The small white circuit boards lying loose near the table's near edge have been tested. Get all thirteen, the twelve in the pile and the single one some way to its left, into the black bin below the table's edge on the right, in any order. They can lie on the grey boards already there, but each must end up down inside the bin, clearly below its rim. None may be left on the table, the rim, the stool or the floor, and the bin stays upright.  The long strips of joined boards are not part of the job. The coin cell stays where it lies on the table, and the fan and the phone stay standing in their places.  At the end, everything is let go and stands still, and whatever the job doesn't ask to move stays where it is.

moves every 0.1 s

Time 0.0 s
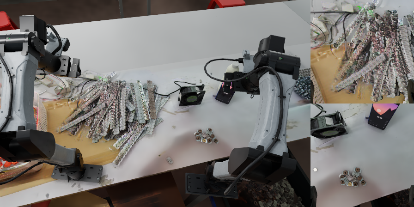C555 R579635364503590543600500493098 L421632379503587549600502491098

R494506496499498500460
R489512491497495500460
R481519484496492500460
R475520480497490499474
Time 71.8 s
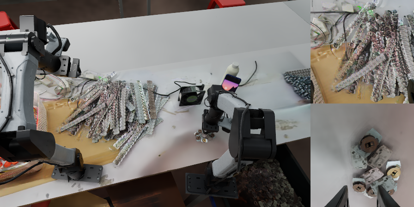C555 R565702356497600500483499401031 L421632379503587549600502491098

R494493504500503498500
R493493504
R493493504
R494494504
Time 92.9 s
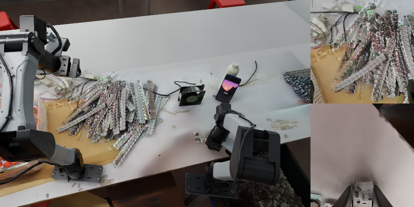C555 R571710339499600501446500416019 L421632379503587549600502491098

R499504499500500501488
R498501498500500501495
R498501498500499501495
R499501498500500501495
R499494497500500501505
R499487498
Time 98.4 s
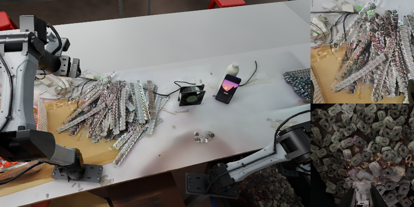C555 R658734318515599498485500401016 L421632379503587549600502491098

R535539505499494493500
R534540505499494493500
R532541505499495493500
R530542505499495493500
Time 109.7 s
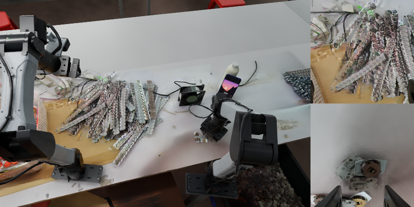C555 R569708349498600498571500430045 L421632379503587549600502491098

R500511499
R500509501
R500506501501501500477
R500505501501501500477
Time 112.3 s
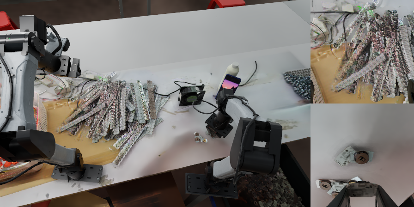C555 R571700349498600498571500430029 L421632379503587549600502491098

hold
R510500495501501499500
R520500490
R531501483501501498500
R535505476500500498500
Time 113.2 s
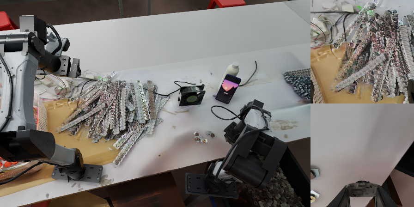C555 R591699337500600502564502423029 L421632379503587549600502491098

R536508477501496497500
R538509480501496497500
R538510481501496497500
R537513483501496497500
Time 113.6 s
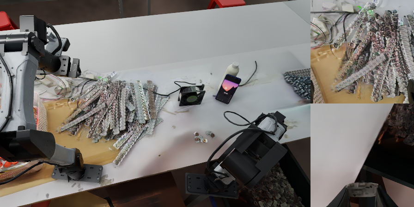C555 R603700329503600504562501422029 L421632379503587549600502491098

R538515485501496498500
R540515487502496497500
R543515491502497497500
R547513495504497496500
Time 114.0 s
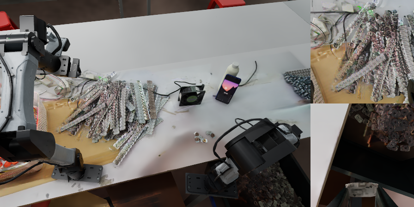C555 R614704321504600503561500420029 L421632379503587549600502491098

R549513498504497495500
R548516499505498495500
R546518500504498496500
R546519501504499496500
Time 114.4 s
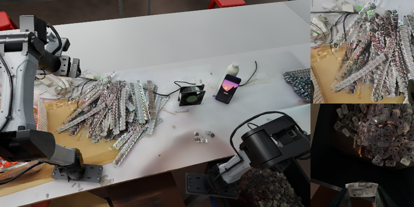C555 R628708318506600504560500420029 L421632379503587549600502491098

R547521502504500496500
R546523502505500495500
R545525502505501496500
R543527502504501496500
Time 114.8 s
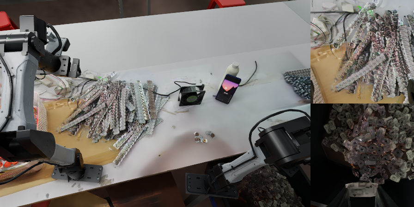C555 R641715316509599506558500418029 L421632379503587549600502491098

R543528504504501496500
R542529504504501495500
R540532504504501496500
R539535505504502496500
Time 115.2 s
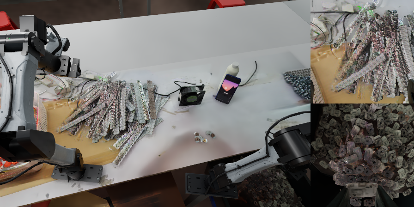C555 R653723315512599508556500417029 L421632379503587549600502491098

R537536505504502496500
R535538506504502496500
R533539506504502496500
R532541506504502496500
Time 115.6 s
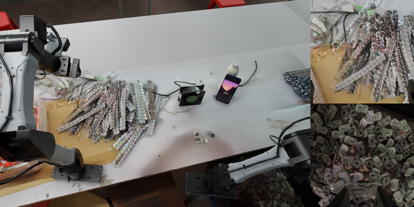C555 R663732315514599509554499416029 L421632379503587549600502491098

R530543506504502496500
R528544506504502496500
R527545506504502496500
R525546506504502497500
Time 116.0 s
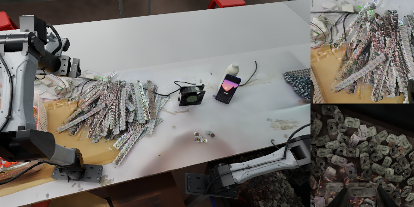C555 R672746316518598510553499415029 L421632379503587549600502491098

R522545507504502497500
R518543506504502497500
R512536506504502497500
R509531505504502498500
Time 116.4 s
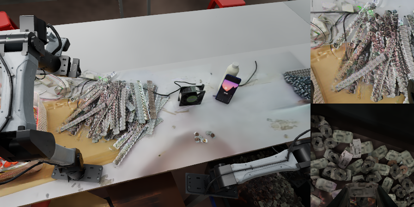C555 R678756316520597511553499415029 L421632379503587549600502491098

R507528505504502498500
R507526504504502498500
R504524504503502499500
R502523503503502500500
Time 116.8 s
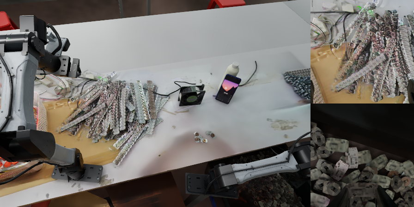C555 R680760317522597512553499415029 L421632379503587549600502491098

R501520503503502500500
R500520503503502500500
R498520503503502500500
R498521503503502500500
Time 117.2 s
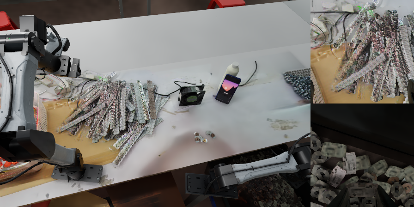C555 R682763317523597512553498415029 L421632379503587549600502491098

R497520503503502501516
R498518503502502501516
R497515503502502500511
R496514502
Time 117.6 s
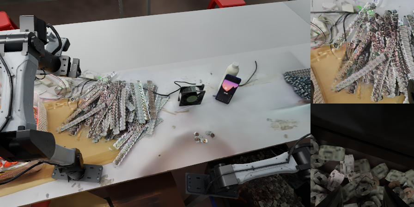C555 R683764317523596513553498415043 L421632379503587549600502491098

R494514502502502501500
R493514502502502501500
R493513502
R494509502
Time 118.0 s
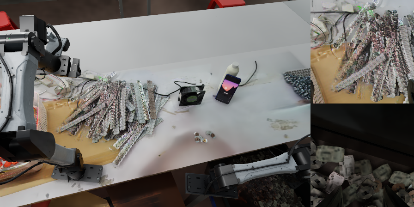C555 R682767317524596513551499414043 L421632379503587549600502491098

R496505501
R498502500
hold
R498501500
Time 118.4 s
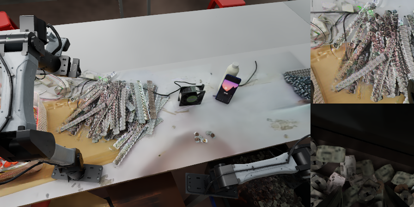C555 R682767318524596514551500414043 L421632379503587549600502491098

R498501500
R498501500
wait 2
R496491499500500501490
R493481498499500502490
R488463497499500502494
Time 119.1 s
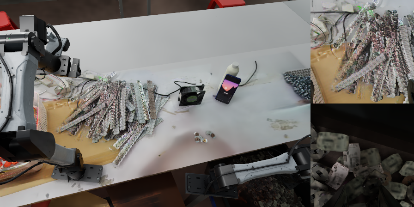C555 R676769317519597513551502414035 L421632379503587549600502491098

R492442498499499501500
R495422499499500498500
R494414500498500497500
R481418498497496499500
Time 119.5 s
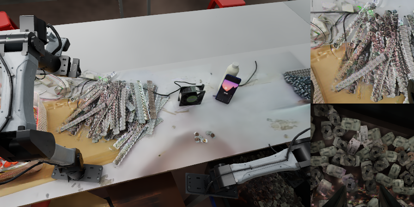C555 R671750316518597513551502414034 L421632379503587549600502491098

R470426497496493501500
R461434498496486503500
R456437499495479503500
R456443500495475502500
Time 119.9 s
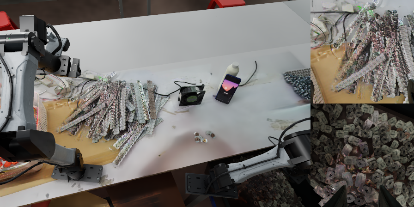C555 R660731316514598513560502420034 L421632379503587549600502491098

R456449502496473502500
R457457504496472502500
R457462505496473502500
R457465506497472502500
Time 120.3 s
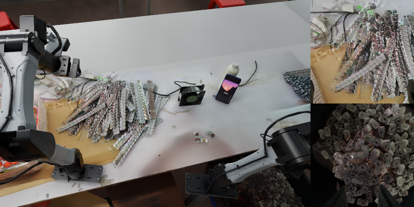C555 R647720317509599512577501436034 L421632379503587549600502491098

R457467506497472502500
R457468507497472501500
R455470508497472501500
R453473509497472501500
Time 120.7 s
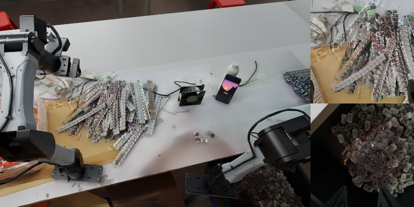C555 R635712320505599512591500458034 L421632379503587549600502491098

R453475508497472501500
R453477509496472501500
R454479509496472501500
R454481510496472500500
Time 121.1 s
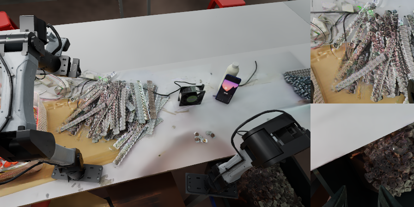C555 R622707326501599511599500484034 L421632379503587549600502491098

R454483509495473500500
R455484510495473500500
R457485512495474499500
R458487512495475499500
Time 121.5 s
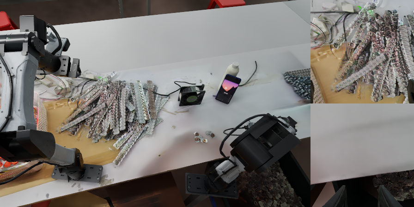C555 R608704333499600509599500512034 L421632379503587549600502491098

R458489512494476499500
R459490513494478498500
R460491513495479498500
R461492513495481497500
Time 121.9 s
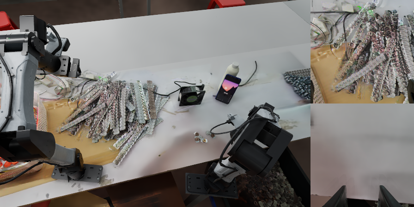C555 R595702341497600505592501538034 L421632379503587549600502491098

R463492513496483497500
R466492512496486497500
R472492511497490497500
R479492510497493497500
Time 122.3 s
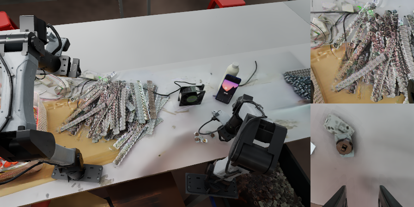C555 R583702346497600502584502554034 L421632379503587549600502491098

R485492509498494496500
R488492508498495496500
R492492506499497497500
R494492505499498497500
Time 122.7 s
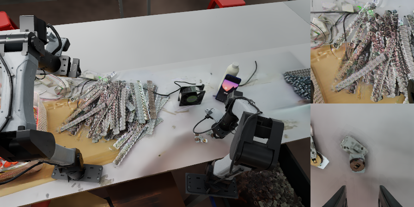C555 R578702349498600500581502559034 L421632379503587549600502491098

R496492504499498497500
R495492504499498497500
R495492504499497497500
R495492504499498497500
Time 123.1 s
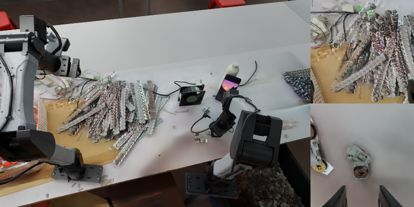C555 R576702351499600499579502561034 L421632379503587549600502491098

R497492503499498497500
R499492502
R501492501
R502492500
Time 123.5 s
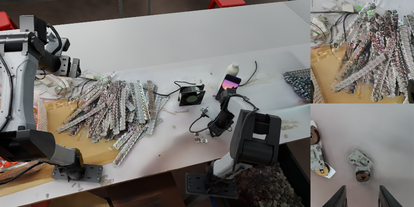C555 R575703352499600499579502562034 L421632379503587549600502491098

R502492500
R502492500
R502493500
R501495499
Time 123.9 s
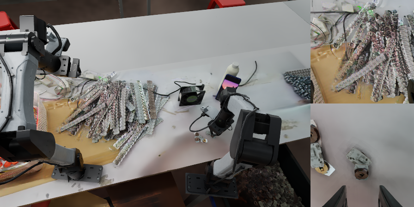C555 R575701352500600498578501562034 L421632379503587549600502491098

R501496499
R500497500
R500497502
R500498502
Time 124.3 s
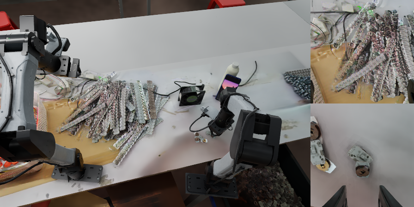C555 R575701351501600497578501562034 L421632379503587549600502491098

R500498502
hold
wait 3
R499509500
R499519500501499501500
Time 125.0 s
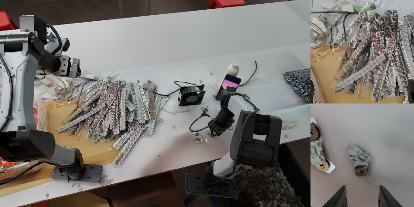C555 R575701352501600499578500562034 L421632379503587549600502491098

R498524500
R498527497
R498521498
R498515499
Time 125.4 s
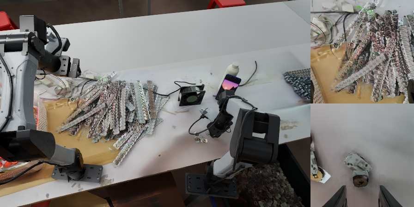C555 R575705352502600500578499562034 L421632379503587549600502491098

R498511498
R498511496
R497511494497499501500
R497511494496499501500
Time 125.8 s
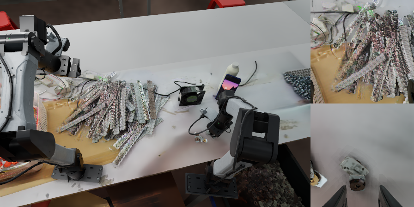C555 R575706352502600501578498562034 L421632379503587549600502491098

R497512494497499501500
R499512497
R499511499
R500510501
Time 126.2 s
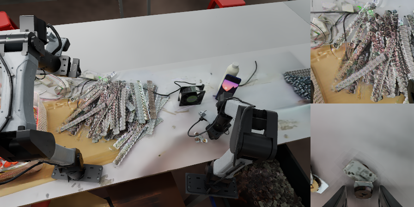C555 R575710351501600498578500563034 L421632379503587549600502491098

R500506502501499501476
R500504501500499501476
R499504499499499501487
R499504497499500501495
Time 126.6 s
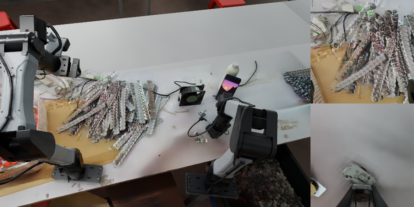C555 R575710352501600499578500563016 L421632379503587549600502491098

R499504497499500501495
R499504497499499501495
R499496497499499501505
R499489497
R501480497
R502470498
R507466500
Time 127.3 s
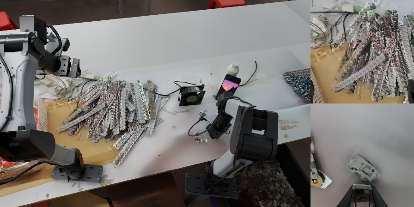C555 R575707351501600497577501564016 L421632379503587549600502491098

R511466500
R508476497
R504484496
R501488499
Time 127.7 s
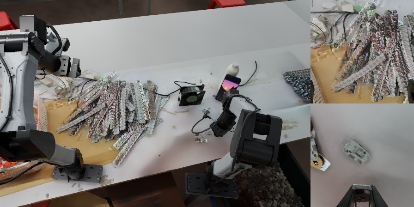C555 R577703350500600497578502563016 L421632379503587549600502491098

R501489501
R501489503
R501489504
R500490504
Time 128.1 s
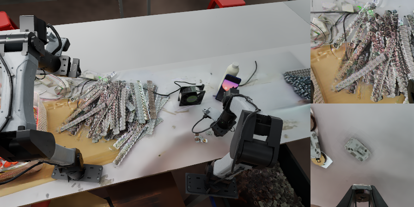C555 R577701350500600498577501564016 L421632379503587549600502491098

R500493503
R500497500
hold
hold
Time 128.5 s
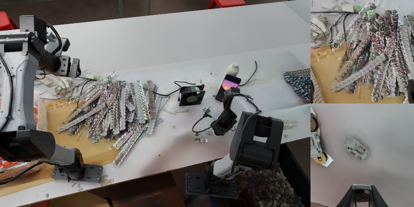C555 R577700350500600498577501564016 L421632379503587549600502491098

hold
hold
R510500495501504500500
R520500489501507500500
R530501481502512501500
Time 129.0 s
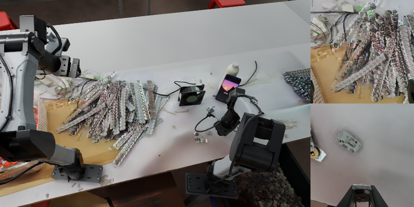C555 R582699349500600501581499559016 L421632379503587549600502491098

R532504474501513502500
R531507471500513502500
R531507472500513502500
R530507473501514502500
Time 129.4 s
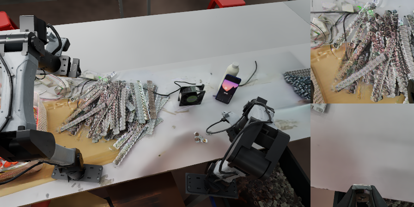C555 R594699340500600502591499542016 L421632379503587549600502491098

R531508473502516502500
R531509475502516502500
R532510477503517502500
R532512479503518501500
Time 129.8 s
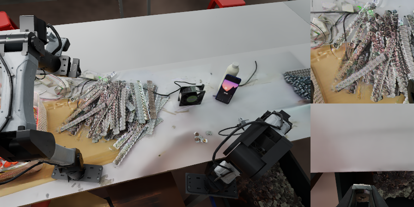C555 R605699331500600505598499521016 L421632379503587549600502491098

R533514481503519502500
R535516483503519502500
R538516485503521501500
R542514488504521499500
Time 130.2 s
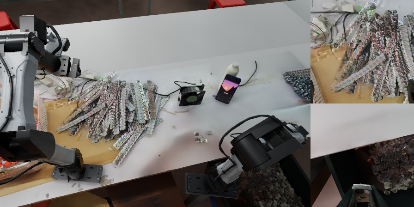C555 R616703323499600507600502498016 L421632379503587549600502491098

R544515491504522498500
R544517492504524498500
R544519493504525499500
R544520493504526498500
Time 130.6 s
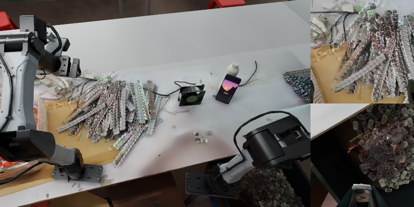C555 R627707318501600510597501477016 L421632379503587549600502491098

R544522494504526498500
R544524494504527498500
R544526496504527498500
R544527496504527497500
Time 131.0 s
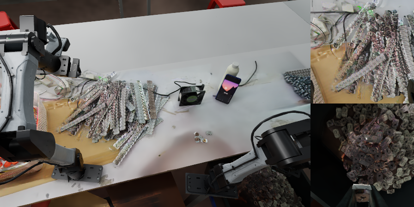C555 R641714314505599512587502451016 L421632379503587549600502491098

R543529497503526497500
R542531497503525497500
R541534498503525497500
R539536497503524496500
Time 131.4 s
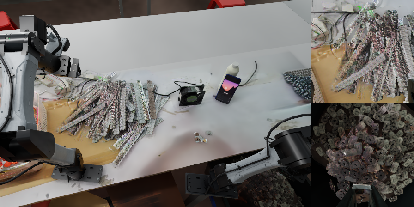C555 R652722313509599512574502433016 L421632379503587549600502491098

R538538498503523496500
R537539498502522496500
R537540499502521496500
R535542499502517496500
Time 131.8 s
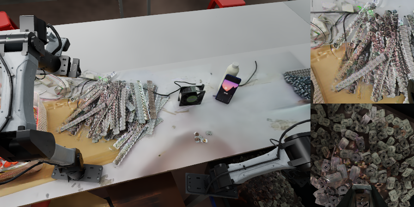C555 R662733312513598513560502420016 L421632379503587549600502491098

R532543498501513495500
R530545498501510495500
R527546498501508495500
R527547499501506495500
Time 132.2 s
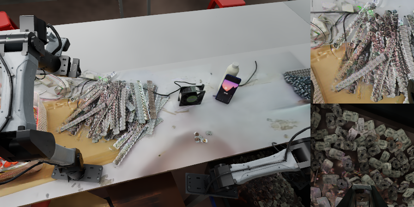C555 R671745312517598513554502416016 L421632379503587549600502491098

R525546500501504496500
R518535500501503497500
R513532500501503497500
R509530501501503497500
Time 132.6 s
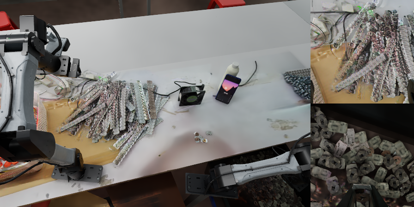C555 R676754312519597513553501415016 L421632379503587549600502491098

R509532501501503497500
R506530501501502498500
R504527501
R504523501
